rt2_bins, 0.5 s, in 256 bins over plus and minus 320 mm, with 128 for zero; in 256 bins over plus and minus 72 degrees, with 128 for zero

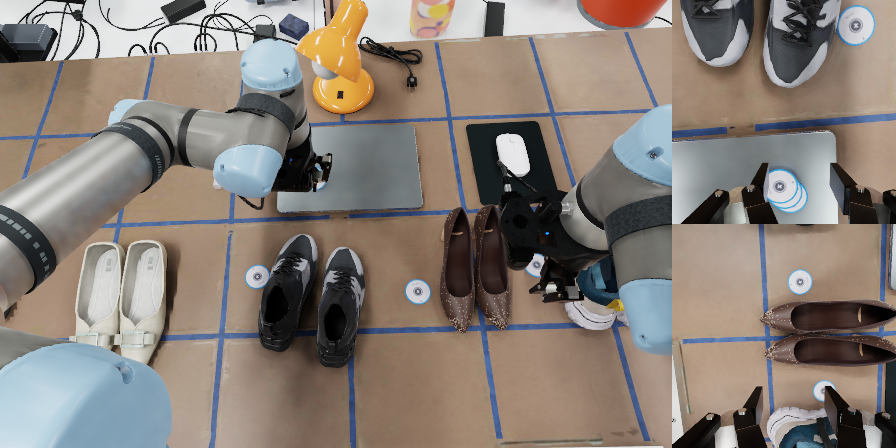R 356 -273 201, 0 0 -100, 100 -3 0, 57. L 579 89 90, 0 0 -100, 7 100 0, 57. Camera 161 -1 815, 42 3 -91, -2 -100 -4

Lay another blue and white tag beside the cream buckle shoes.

0 128 128 128 128 128 128 90 137 123 114 128 128 167 90
